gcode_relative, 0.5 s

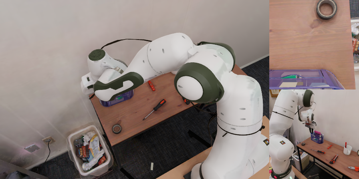R 585 252 126, 0 0 -100, 12 99 0, 26. Camera 41 357 1031, 47 -25 -85, -47 -88 0

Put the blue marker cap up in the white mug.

G91 G1 X0.0 Y-0.2 Z-4.9 A0.0 B0.1 C-0.1 S0.0
